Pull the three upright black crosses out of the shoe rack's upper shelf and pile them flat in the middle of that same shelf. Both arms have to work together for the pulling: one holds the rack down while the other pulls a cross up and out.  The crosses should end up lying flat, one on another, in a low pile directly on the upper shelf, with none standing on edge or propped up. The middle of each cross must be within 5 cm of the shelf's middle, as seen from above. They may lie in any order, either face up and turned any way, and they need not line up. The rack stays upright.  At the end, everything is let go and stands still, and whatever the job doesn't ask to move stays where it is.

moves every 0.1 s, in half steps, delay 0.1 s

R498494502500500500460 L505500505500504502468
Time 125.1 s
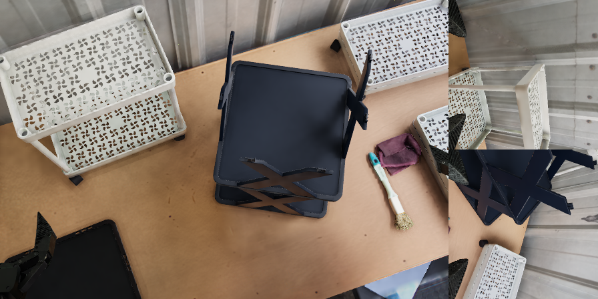C571 R599723344443558558573503568095e606712235 L413720309495526596600501505095e467714180

R495488503500500500460 L510500508500510502469
R491482504500496498460e537488500 L516498512499514504473e451486481
R487480505500492498460e549482499 L518496512499514504486e444482475
R491482504501490496460 L525502508498516508500
R487482505501490496460 L529502509499516506500
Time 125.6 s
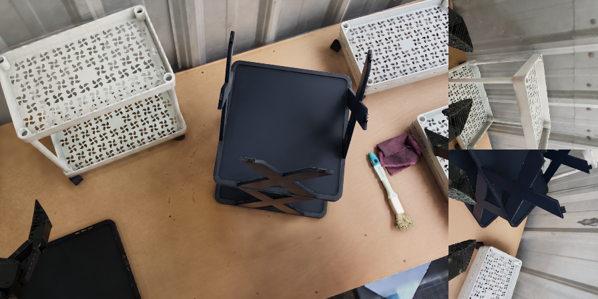C571 R597720345441558557571503570045e611710236 L416719311503526596600504496065e460712177

R482480506501490496467 L529500507499516506500
R480478506501490496481e540482513 L529496507501516506500e464486488
R480476508503490497492e542480512 L529494507503516507500e464484488
R485480505501488494500 L530500503501516506500
R480482506501488496500 L532498503501516504500
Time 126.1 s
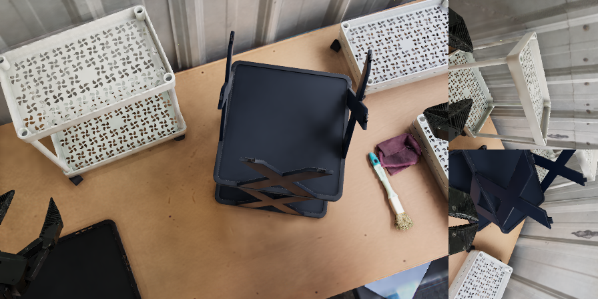C571 R593714346438559552565500576004e619707239 L423718313515526595598509482064e453709175

R478480505501488496500 L530496505501516504500
R476482505501488496500 L530496505503516505500
R478482507501488496500 L530492505505516507500
R476482507500488498500 L530494503505516507500
R476482507500488498500e528480523 L530494505505514507500
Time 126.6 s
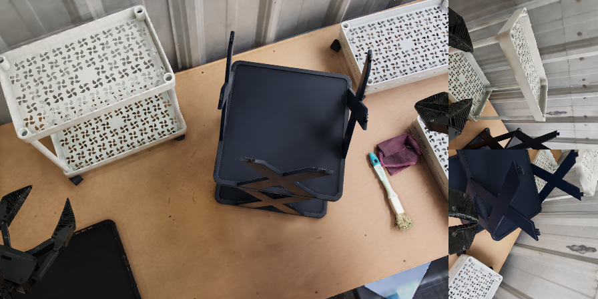C571 R587710348435561546556498583004e623704244 L431717313527525593594514469064e450708175

R476484507501488496500e530478523 L528496504503514507500
R482486506501488494500 L528494502505514507500
R487492503501492496500 L516496502503508505500
R487492503500492498500 L518498502502508502500
R483492502500492498500 L520496502503510505500
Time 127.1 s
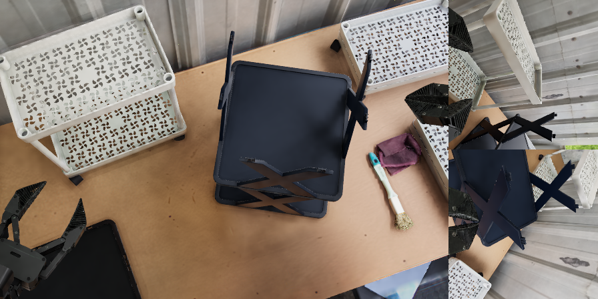C571 R582707349433562540548496587004e627700249 L437716314535523591589520460064e448707176

R485490505500492498500 L518496502505510505500
R485490503500492498500e517482516 L516498502503508505500
R485492503501492496500e519482515 L516498502503508505500
R489494504501492496500 L518494502503508505500
R489496504500494498500 L514498503503508505500
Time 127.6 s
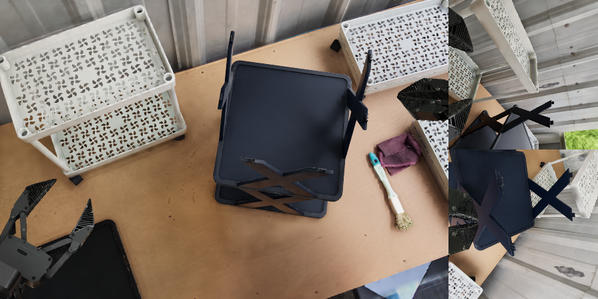C571 R579705349431563536542494591004e630698253 L441715314541522588585525454064e447707176

R491496504500494498500 L514496503503506503500
R489496502500494498500 L510498502503506503500
R489494502500494498500 L512498501503506503500
R490494500 L510498500501504504500
R492496500500496498500 L510498500501504504500
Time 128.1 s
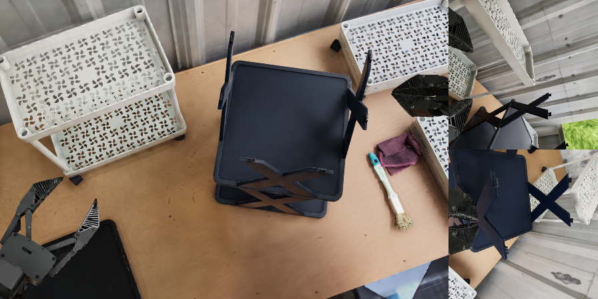C571 R576703350431564533538493592004e631696256 L444714314545521587582528451064e446707177

R492496500500494498500e513486507 L510496500502506502500
R492496500500494498500e514484509 L510498500502506502500
R495498503 L510496502503504503500
R491500502498496498500 L512498503503504503500
R491498502500494498500 L510498500503506503500
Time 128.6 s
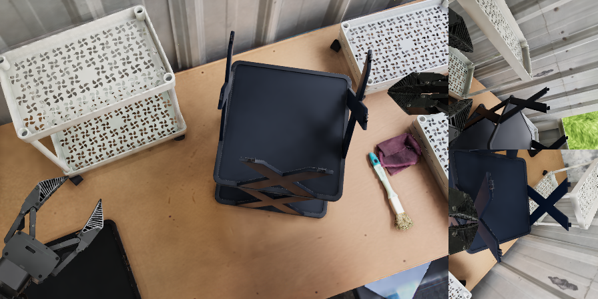C571 R574703350430565531534492594004e633694257 L446714314548520586580531448064e445706178

R493496503 L510498500503506503500
R492496500500496498500 L508498502
R494498501 L508500502502504502500
L506498501
hold
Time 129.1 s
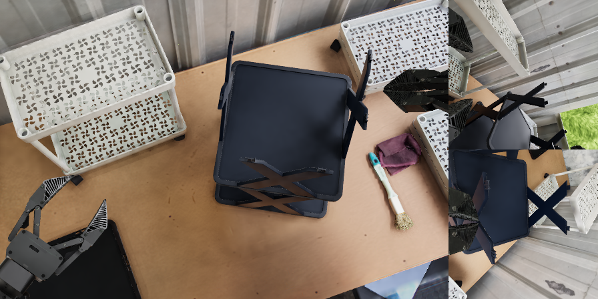C571 R572702351430566529531491595004e633692260 L448713314550519584577533446064e445707178

hold
hold
R496496501498498500500 L506500499
R491492504 L513500499502502502500
R486488507500496500500 L519498498505506505500
R484486507500496498500 L523498499506508508500
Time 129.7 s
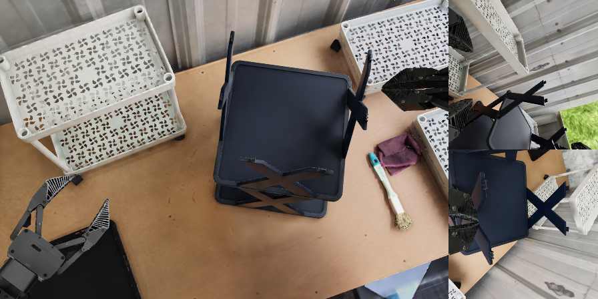C571 R571701351430566527530492595004e633691262 L450713314551519584576535445064e445707179

R482486508498494498500 L525500499506510508500
R478486507498494498500 L527498500508510510500
R476488507499494496500 L527498500510512510500
R474490506501492496500 L529496498510512510500
R472492506501490496500 L527498500510512512500
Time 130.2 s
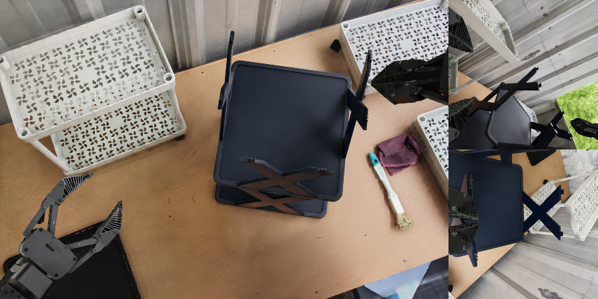C571 R566699353430568523525493597004e633688268 L457712314557517580567546442064e444707180

R472494506499490496500 L529496500511512513500
R470496504499490496500 L529494500511512513500
R470496504499492496500 L529494500511512515500
R471500502499490496500e501480523 L527494500511514515500
R471500502501490496500e501480523 L529494500511514515500
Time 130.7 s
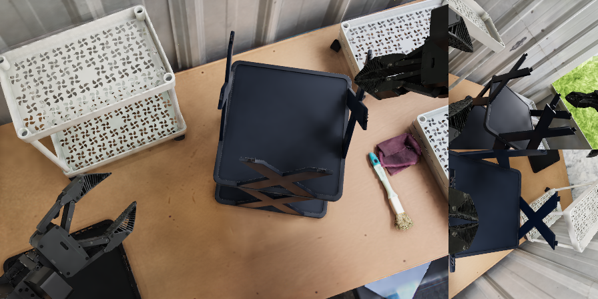C571 R559698353431570517518493598004e632685274 L463711314563517576556558441064e443707182

R475504503501490496500 L527496500513512515500
R473506500499488496500 L529494500513512515500
R474508498499488496500 L526494502511512515500
R474506498501488496500 L528492502513514517500
R474508498501488496500 L529494500513514517500
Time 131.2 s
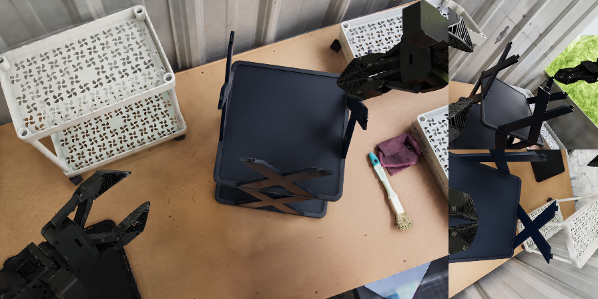C571 R552700353432573509506494600004e631681280 L471710314570519569538572442064e440707187

R474510498501488494500 L529494500513512517500
R474512496499488494500 L527494500513512517500
R475512494499488496500 L526492502513512517500
R474514496501488496500 L526492502513514517500
R475516494501488496500 L529492500513514517500
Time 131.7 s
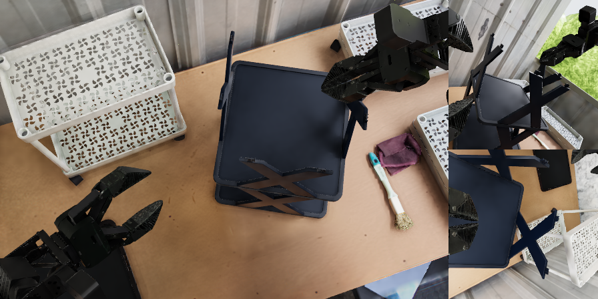C571 R546703352435576502495494600004e628679284 L478708313574523563520583447064e438706192

R475516492499486496500e495488515 L528494502512512519500
R477516495499486496500e495486515 L529492500514512520500
R482516498501488494500 L529490500514514520500
R480518496501488496500 L528490502512514521500
R479518491501488496500 L528492502514514522500
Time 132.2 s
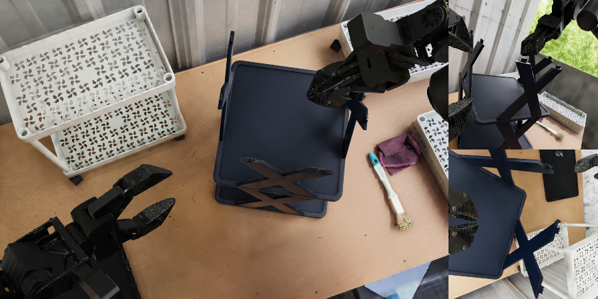C571 R540707350439579494484495599004e626678287 L485707314576529558499590456064e436705197

R479520491501488496500 L531490501514514522500
R479520491501486496500 L529492500512514521500
R479520491499486496500e491490514 L531490501514514522500
R479520491499488496500e493488515 L529490500514514522500
R484520496501488494500 L531490501514516522500
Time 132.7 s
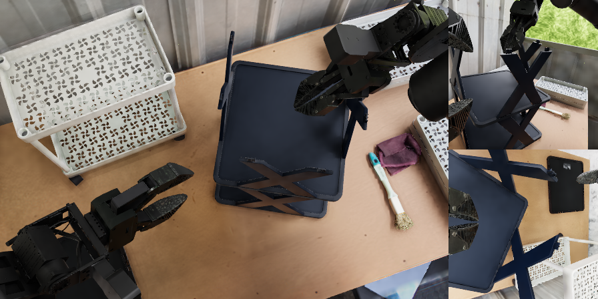C571 R536713347443581487472496596004e622678290 L492706314576538552476591467064e434704204

R485520495503488495500 L530492503514516522500
R482522490501488496500 L530492503513514523500
R482522488501486496500 L531490501513514523500
R484524490501486496500 L533488501514516522500
R484522490501488496500e489490512 L532492503513516523500
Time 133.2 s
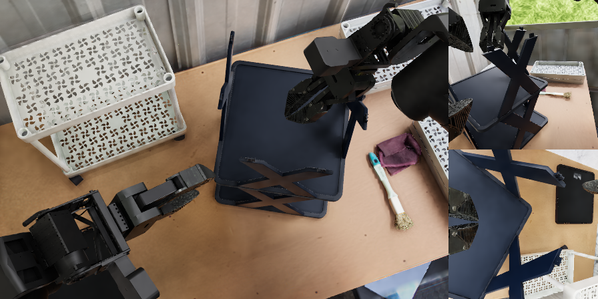C571 R532718345448584482462496592004e619677292 L499706314574549547454587481064e432702212

R484524490499488496500e491488514 L532492503513516523500
R489522493501488494500 L533490501513516523500
R487522493501488496500 L532492503513516523500
R484524490501486496500 L532492503513516525500
R486526491501488496500 L532492503513516525500
